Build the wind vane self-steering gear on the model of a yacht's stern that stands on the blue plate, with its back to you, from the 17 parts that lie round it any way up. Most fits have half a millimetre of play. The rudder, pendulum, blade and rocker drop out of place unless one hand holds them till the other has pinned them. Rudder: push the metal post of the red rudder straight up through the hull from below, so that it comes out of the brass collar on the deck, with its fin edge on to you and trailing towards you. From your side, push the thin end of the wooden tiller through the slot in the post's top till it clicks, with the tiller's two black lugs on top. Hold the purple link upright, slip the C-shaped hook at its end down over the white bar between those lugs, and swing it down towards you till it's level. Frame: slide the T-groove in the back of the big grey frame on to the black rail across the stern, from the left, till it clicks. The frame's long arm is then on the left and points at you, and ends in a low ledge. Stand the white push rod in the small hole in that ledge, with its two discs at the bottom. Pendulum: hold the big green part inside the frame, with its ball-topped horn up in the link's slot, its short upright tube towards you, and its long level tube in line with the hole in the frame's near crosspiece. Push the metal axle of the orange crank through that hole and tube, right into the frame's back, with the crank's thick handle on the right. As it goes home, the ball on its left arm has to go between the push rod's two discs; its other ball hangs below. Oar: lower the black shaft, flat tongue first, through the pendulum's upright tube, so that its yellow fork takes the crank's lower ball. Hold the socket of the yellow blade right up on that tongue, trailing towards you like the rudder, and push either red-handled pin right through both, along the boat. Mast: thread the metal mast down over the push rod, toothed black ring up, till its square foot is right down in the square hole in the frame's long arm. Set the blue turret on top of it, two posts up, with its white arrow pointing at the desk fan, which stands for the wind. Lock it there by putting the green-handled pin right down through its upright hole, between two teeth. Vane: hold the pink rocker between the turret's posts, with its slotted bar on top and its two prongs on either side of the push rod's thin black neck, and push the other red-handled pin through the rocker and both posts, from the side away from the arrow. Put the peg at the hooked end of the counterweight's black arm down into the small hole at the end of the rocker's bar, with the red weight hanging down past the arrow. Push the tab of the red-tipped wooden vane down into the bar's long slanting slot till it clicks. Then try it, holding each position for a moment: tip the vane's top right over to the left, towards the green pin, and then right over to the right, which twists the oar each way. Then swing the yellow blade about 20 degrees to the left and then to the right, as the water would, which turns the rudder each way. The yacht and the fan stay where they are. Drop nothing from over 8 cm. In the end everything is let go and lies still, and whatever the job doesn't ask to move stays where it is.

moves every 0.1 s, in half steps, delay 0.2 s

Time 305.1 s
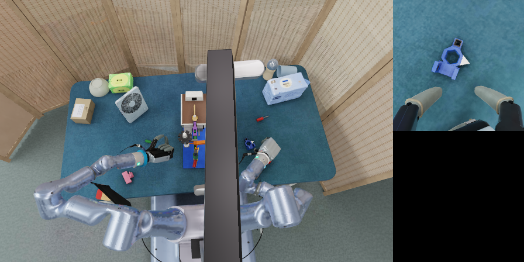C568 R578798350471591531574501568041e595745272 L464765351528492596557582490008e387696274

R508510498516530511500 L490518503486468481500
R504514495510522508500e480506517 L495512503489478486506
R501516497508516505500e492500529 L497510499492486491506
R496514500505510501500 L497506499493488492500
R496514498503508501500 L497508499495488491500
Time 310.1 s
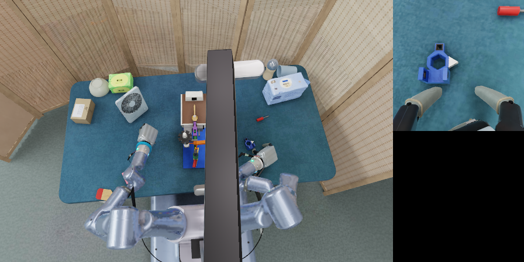C568 R580803349476579556592501539041e587745286 L438800359471595508535503594018e411742256

L491508505500494496500
L492510502500494496500
L497506502
Le491494505
Le491494505
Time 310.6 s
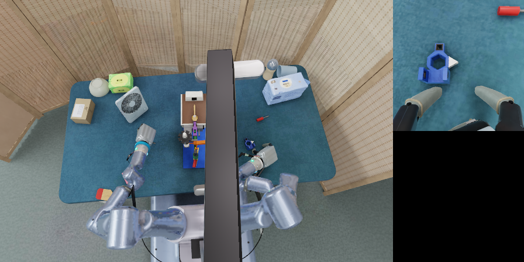C568 R580803349476579556592501539041e587745286 L436803360473596506530502595018e412743256

hold
hold
hold
hold
hold
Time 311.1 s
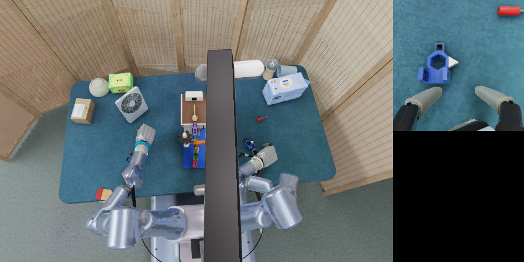C568 R580803349476579556592501539041e587746286 L436803360474596506530502595018e411742256

R481506495500500500515
R465512493501500502515
R460514492499500503509
R470514497
R478514502
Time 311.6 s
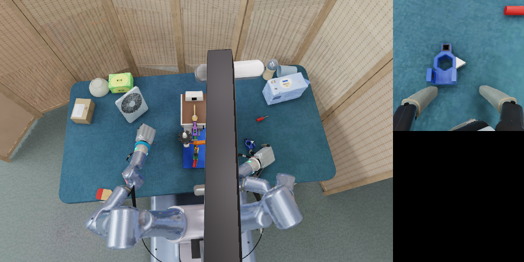C568 R577804349476579556592501538052e584747287 L436803360474596506530502595018e411742257

R480514503
R487510501
R492510502
R494510506
R494512509
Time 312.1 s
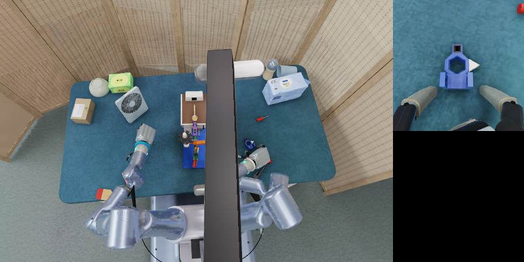C568 R572807349476579556592501538053e579748287 L436803360473596506530502595018e411742257

R494508506
R495508503
R494510506
R495510503500500500460
R496504500500500500460
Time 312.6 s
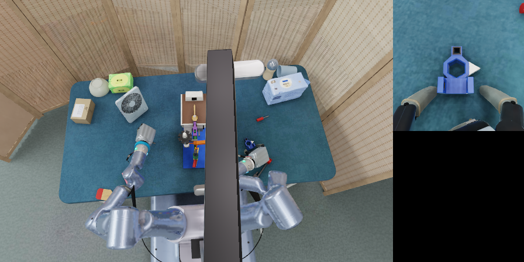C568 R571809351476579556592501538053e578747289 L436803360473596506530502595018e411742257

R496502498498498501470
R496502498498498501471
R499502498500500500471
R500502500500500500471
hold
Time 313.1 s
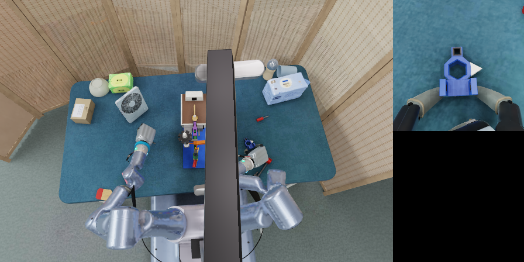C568 R571810351476579556592501539035e577747291 L436803360473596506530502595018e411742257

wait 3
R499474498
R499446498
R501416513510496501490
R495404526516490504490
R487410541524482504490e535488500
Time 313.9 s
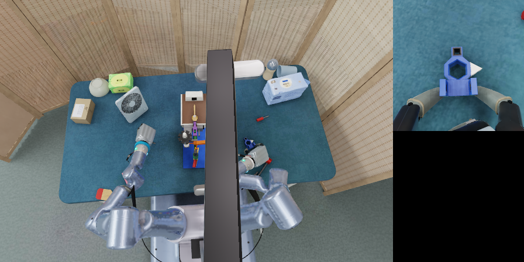C568 R570806350475580555592502540035e579746291 L436803360473596506530502595018e411742257

R482422548528478504490e536490490
R479432546529474506490
R479434546529472506490
R479436543528472504490
R478436541525470503490e548476494
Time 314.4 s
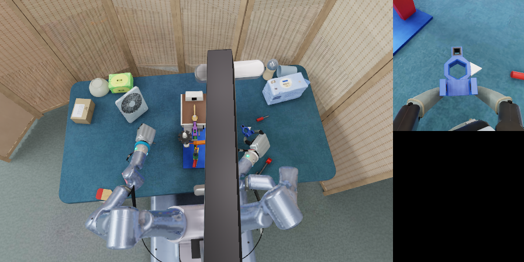C568 R564784361458565564582497557035e589742292 L436803360473596506530502595018e411742257

R473436540524468502490e549472491
R473436537524468502490
R470438535522468501490
R470438532521466499490
R463436527520464497490
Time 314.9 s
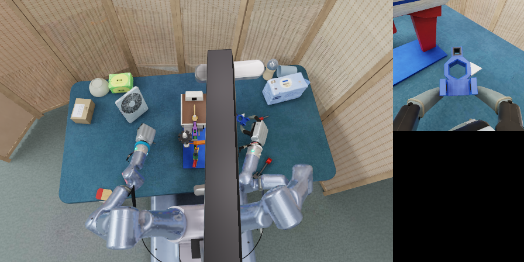C568 R556769371438549562564486575035e600734293 L436803360473596506530502595018e411742257

R461436524520464495490e539454502
R459436520518464496490e535454500
R461438517518466496490
R460438511516464492490
R455440506515462491490
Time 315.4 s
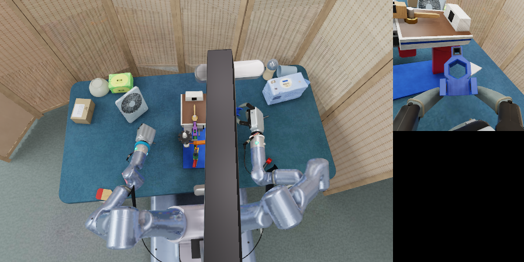C568 R545754376421541546538472588035e610721295 L436803360473596506530502595019e411742257

R453442500512464488490
R453444496512464486490
R450442491511464487490e514434508
R451446488510464485490e510436505
R450448479508464486490
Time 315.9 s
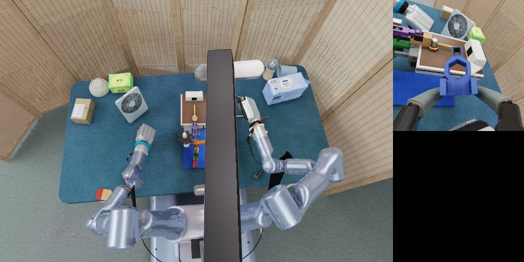C568 R534741376413543525509463592035e615706299 L436803360473596506530502595019e411742257

R449450475507464481490
R448454468505464478490
R447456467504466476490
R469472479503480486490
R469474477503482486490
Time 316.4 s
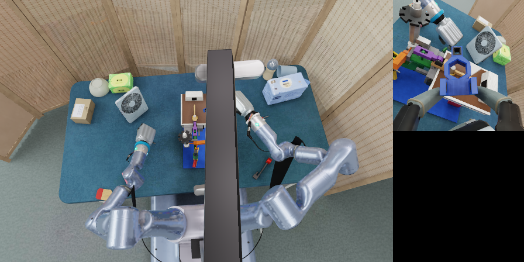C568 R520729369417556497470461587035e615687301 L436803360473596506530502595019e411742257

R459474464499476479490
R466474471501482486490
R469478472500484484490
R459480459494480478490
R464476468497482483490
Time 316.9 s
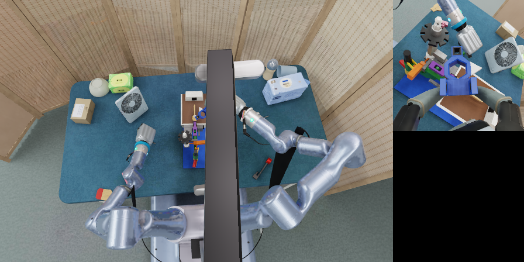C568 R512725362428567483451468581035e611672302 L436803360473596506530502595019e411742257

R467480469497486483490e479456496
R460482461494484478490e465444496
R458478462492486484490
R463482471495490484490
R466486474493494485490
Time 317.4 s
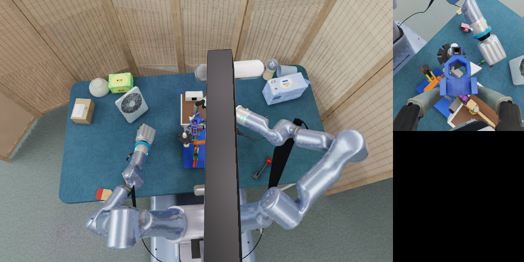C568 R502721352444577469435483574035e605659302 L436803360473596506530502595019e411742257

R465482477495494489490
R473484483495494491490
R478488487496496493490
R484498493
R490506499501500497490
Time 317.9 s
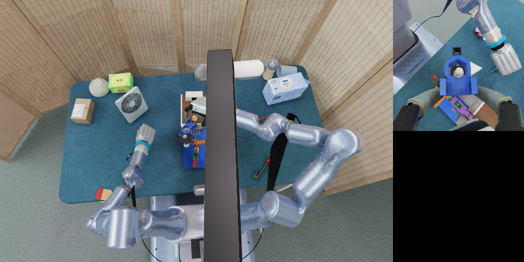C568 R495719345455580460429495570035e596649301 L436803360473596506530502595019e411742257

R496510500
R493508500
R493510500498500501490
R492510498
R493506500
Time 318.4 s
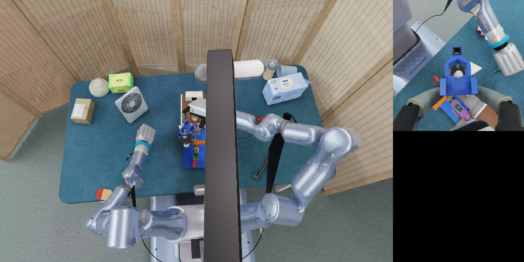C568 R493721344457581459429497570035e592647302 L436803360473596506530502595019e411742257

R494500501
R496498500
R497496499
R498496501
R497496502
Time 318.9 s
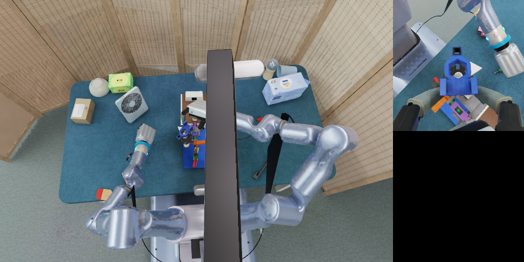C568 R492723344457580459429498570035e591648303 L436803360473596506530502595019e411742257

R497496502
hold
hold
hold
R505508504501502497490
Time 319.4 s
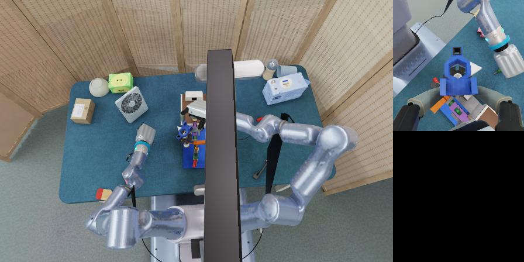C568 R492722344457580459429497570035e590648304 L436803360473596506530502595019e411742257

R508518505501504497490
R504524502
R501524497
R500516496
R501514497
R500514500
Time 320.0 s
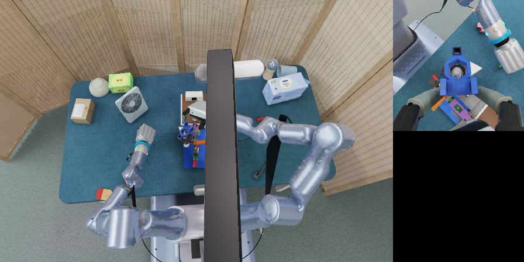C568 R493726345457581460430498571035e589648305 L436803360473596506530502595019e411742257

R501518497
R501512497
R501512497
R502514499
R502512499
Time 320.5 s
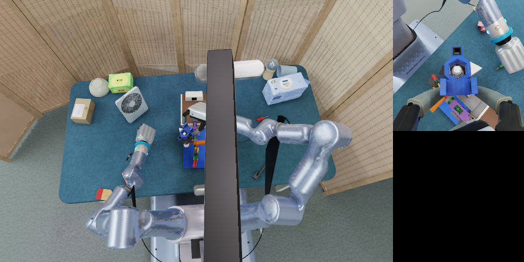C568 R493729345457581460430498571035e588650307 L436803360473596506530502595019e411742257

R502504499
R500502500
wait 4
R501504497
R501508497
R500512496
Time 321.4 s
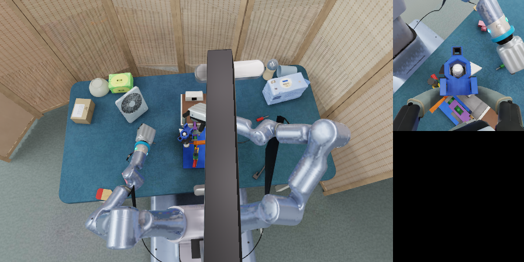C568 R493731345457581460430498571035e588651308 L436803360473596506530502595019e411742257

R498512497
R501512497
R501512497
R502508499
R499504498
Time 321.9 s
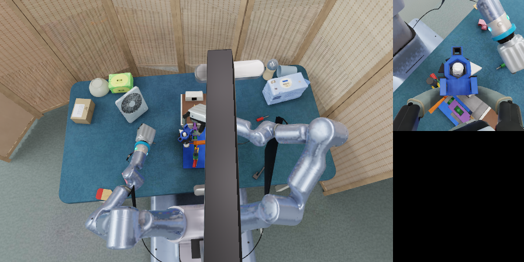C568 R493733345457581460430498571035e588652309 L436803360473596506530502595019e411742257

hold
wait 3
R500506500
R500512500
R502512499
R503510501
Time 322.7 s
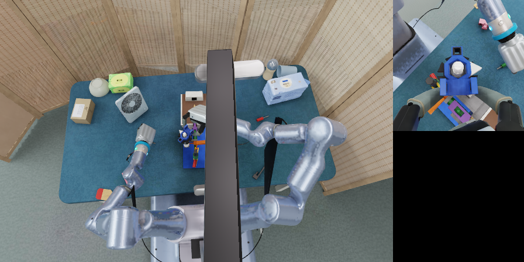C568 R493734345457581460430498571035e587653310 L436803360473596506530502595019e411742257

R503510501
R501508502
R500504500
R503504501
R503504501
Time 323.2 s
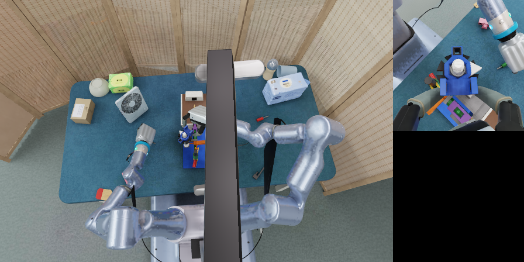C568 R493736345457581460430498571035e587654311 L436803360473596506530502595019e411742257

R503504501
R504504500
R504504500
R503504501
R503504501
R502504499
R502504499
R503504501
R504504500
R502502499
R500500500
R500500500500500500526
R502500499500500500526
R502500499500500500520
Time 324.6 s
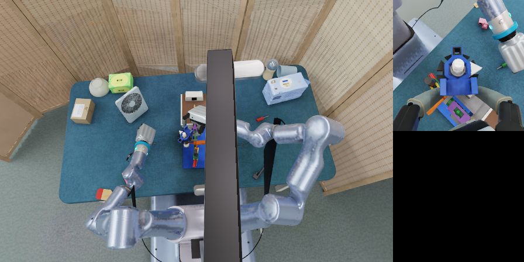C568 R493736345457581460430498571035e587654311 L436803360473596506530502595019e411742257

R502502499500500500506
hold
hold
hold
R504494502
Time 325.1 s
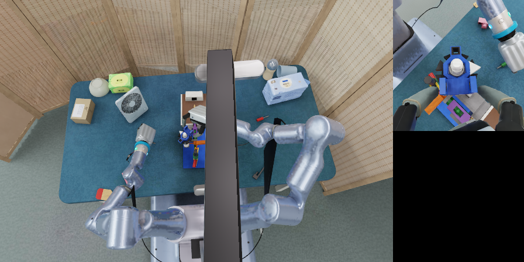C568 R493736345457581460430497571049e587654311 L436803360473596506530502595019e411742257

R506486506
R510476513
R515470517
R521462523
R524456525
R516472518
